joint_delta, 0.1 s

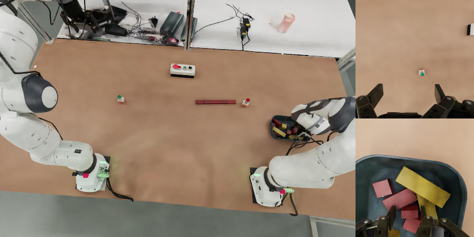R joints -8 8 -24 -158 10 164 44, 319 -743 28, -2 -1 -100, -100 -10 2, 47. L joints -1 6 -1 -80 -3 86 1, 584 515 483, 0 -8 -100, -3 -100 8, 88. Camera -141 14 1178, 39 1 -92, 8 -100 2

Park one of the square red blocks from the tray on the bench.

R495492503495519499478501
